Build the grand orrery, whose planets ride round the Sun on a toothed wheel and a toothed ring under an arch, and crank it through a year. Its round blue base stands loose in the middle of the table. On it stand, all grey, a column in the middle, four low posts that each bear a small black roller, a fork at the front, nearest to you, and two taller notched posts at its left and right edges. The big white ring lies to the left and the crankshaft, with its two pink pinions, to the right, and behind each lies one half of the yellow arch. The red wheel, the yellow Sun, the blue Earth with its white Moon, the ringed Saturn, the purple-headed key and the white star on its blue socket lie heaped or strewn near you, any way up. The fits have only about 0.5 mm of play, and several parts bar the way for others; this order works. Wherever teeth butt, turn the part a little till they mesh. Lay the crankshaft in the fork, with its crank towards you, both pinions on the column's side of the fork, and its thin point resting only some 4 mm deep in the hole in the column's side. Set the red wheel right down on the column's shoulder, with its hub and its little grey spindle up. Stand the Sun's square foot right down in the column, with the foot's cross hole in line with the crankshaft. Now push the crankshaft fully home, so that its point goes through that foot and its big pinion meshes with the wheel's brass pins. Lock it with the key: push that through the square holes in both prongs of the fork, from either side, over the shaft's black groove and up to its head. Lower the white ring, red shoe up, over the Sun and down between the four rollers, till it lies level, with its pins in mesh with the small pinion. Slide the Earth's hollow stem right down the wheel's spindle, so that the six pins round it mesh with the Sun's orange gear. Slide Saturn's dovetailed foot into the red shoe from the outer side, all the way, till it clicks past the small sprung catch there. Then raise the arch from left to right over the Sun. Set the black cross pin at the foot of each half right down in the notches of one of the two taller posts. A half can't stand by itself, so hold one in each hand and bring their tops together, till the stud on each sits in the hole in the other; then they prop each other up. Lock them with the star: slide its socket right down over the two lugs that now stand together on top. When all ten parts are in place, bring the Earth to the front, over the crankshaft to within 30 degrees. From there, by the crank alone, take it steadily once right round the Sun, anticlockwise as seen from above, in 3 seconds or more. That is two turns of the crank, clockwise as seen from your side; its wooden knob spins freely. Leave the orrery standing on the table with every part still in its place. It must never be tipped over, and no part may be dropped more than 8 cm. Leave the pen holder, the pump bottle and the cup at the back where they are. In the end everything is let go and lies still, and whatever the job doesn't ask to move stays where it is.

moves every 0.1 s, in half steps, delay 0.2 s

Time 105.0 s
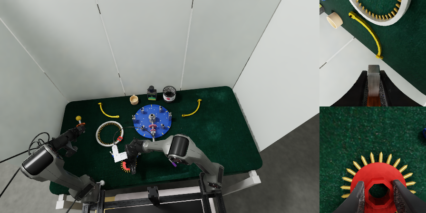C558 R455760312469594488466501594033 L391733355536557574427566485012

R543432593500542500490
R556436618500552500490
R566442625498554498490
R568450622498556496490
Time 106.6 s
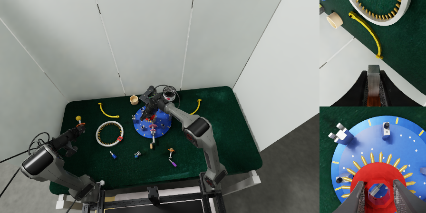C558 R485735381475594522568501573033 L391733355536557574427566485012

R507516509
R506506505
R504502504
R504502504
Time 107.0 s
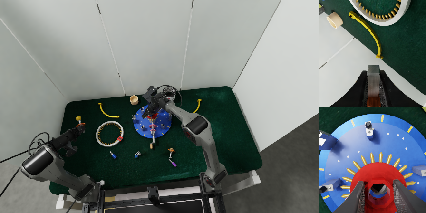C558 R487739384477595523572501569033 L391733355536557574427566485012

R506502503
R504500502
hold
R502498502
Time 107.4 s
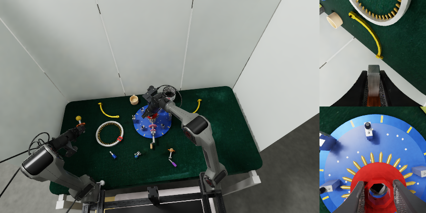C558 R488739384477594523572501569033 L391733355536557574427566485012

hold
hold
R498506498500502500490
R495514493500504500490
R495514493
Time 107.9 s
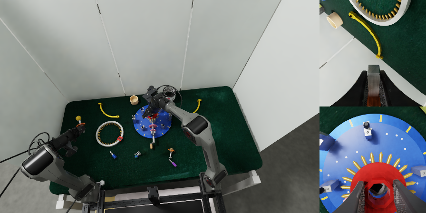C558 R488739385477594524573500569033 L391733355536557574427566485012

R496514496
R494512495
R494514495
R494520495
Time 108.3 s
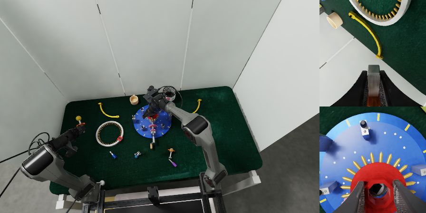C558 R488741385478594525575500567033 L391733355536557574427566485012

R494524495
R494524495
R497528494
R497534492
